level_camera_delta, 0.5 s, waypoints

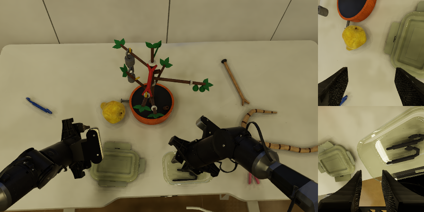R 79 748 263, -40 91 11, 80 40 -45, 27. L -168 723 309, 24 77 59, 20 56 -81, 64. Camera 855, 2 86 50, 100 -3 0

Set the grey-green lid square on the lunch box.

R477499490536405487514 L454573486435529501501
